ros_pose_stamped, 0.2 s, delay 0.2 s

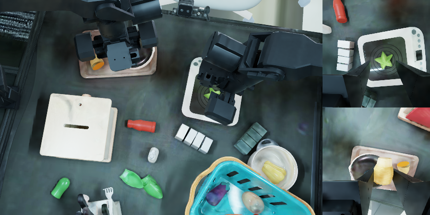R -135 -146 102, 1 0 -100, 35 -94 0, 29. L -67 104 95, 2 -26 -96, -97 23 -9, 46. Camera 147 -3 768, -23 -3 -97, -13 99 0
right_pose: {position: {x: -0.1353, y: -0.1462, z: 0.1019}, orientation: {x: 0.984, y: 0.176, z: 0.003, w: 0.000}}
right_gripper: {position: 0.0289}
left_pose: {position: {x: -0.0669, y: 0.1039, z: 0.0952}, orientation: {x: 0.611, y: -0.781, z: 0.112, w: 0.072}}
left_gripper: {position: 0.0464}

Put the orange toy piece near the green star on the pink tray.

right_pose: {position: {x: -0.1969, y: -0.2330, z: 0.0821}, orientation: {x: 0.935, y: 0.355, z: 0.008, w: -0.003}}
right_gripper: {position: 0.0231}
left_pose: {position: {x: -0.0669, y: 0.1039, z: 0.0952}, orientation: {x: 0.611, y: -0.780, z: 0.112, w: 0.072}}
